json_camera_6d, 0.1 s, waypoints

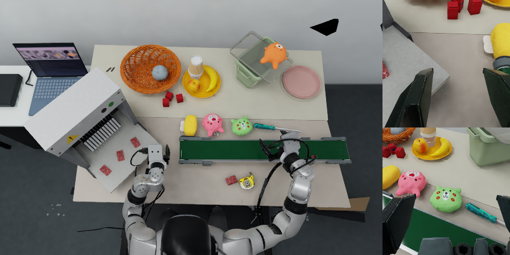R 289 34 852, -34 -63 70, 93 -35 14, 82. L -123 76 941, -1 -63 77, 100 -2 0, 48. Camera 1034, 0 -36 -93
{"right": {"position": [0.289, 0.034, 0.852], "rotation": [-0.156, -0.695, -0.701, 0.927, -0.348, 0.138], "gripper": 0.082}, "left": {"position": [-0.123, 0.076, 0.941], "rotation": [-0.015, -0.773, -0.634, 1.000, -0.017, -0.003], "gripper": 0.048}}

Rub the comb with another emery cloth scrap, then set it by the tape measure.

{"right": {"position": [0.289, 0.034, 0.852], "rotation": [-0.157, -0.695, -0.702, 0.925, -0.353, 0.143], "gripper": 0.082}, "left": {"position": [-0.171, 0.068, 0.947], "rotation": [-0.137, -0.760, -0.635, 0.962, -0.256, 0.099], "gripper": 0.048}}
